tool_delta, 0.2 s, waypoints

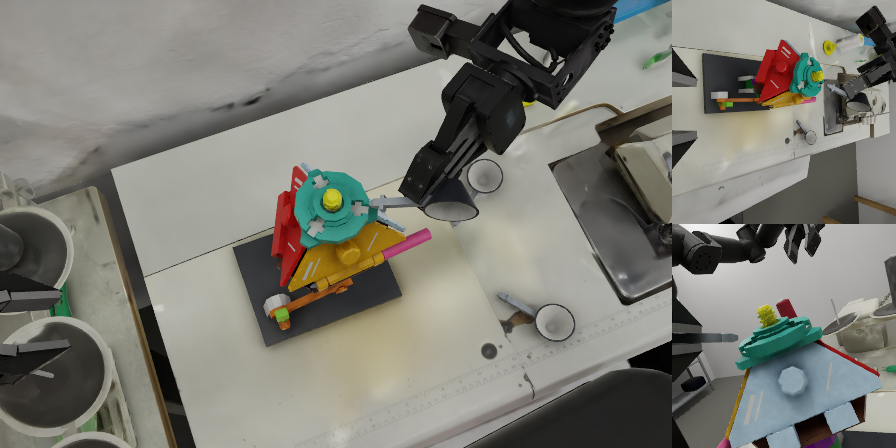R 81 530 231, -63 25 -73, 40 92 -3, 8. L -228 464 87, 67 71 22, 31 0 -95, 34. Camera 799, 0 94 35, 100 0 0

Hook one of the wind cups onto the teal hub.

R502501503500499500492 L500500500500500500501
